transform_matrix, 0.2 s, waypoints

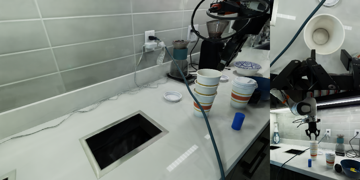R 579 134 229, 19 20 -96, 72 -69 0, 47. Camera 97 429 397, 89 4 -46, 1 -100 -6
matrix: 0.668 0.720 0.185 0.579 0.693 -0.694 0.198 0.134 0.271 -0.004 -0.963 0.229; gripper: 0.047

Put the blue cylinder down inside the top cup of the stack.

matrix: 0.672 0.720 0.173 0.539 0.699 -0.694 0.173 0.102 0.245 0.005 -0.969 0.217; gripper: 0.046
